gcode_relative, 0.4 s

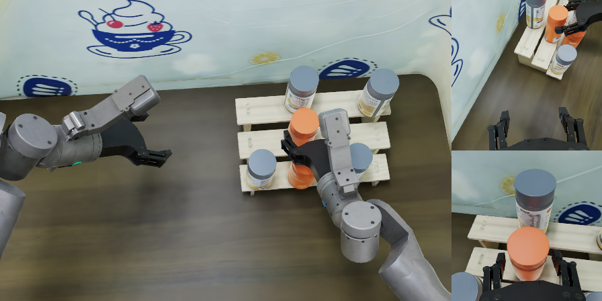R 517 -126 166, 85 16 -50, 18 -98 0, 65. L 489 143 271, 31 -59 -74, -89 -46 0, 72. Camera 134 50 1177, 33 -2 -94, -7 -100 0

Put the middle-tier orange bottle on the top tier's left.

T1 G91 G1 X7.7 Y1.1 Z-5.1 A0.0 B-0.3 C0.0 S42.0
T2 G91 G1 X0.0 Y0.0 Z0.0 A0.0 B0.0 C0.0 S72.2
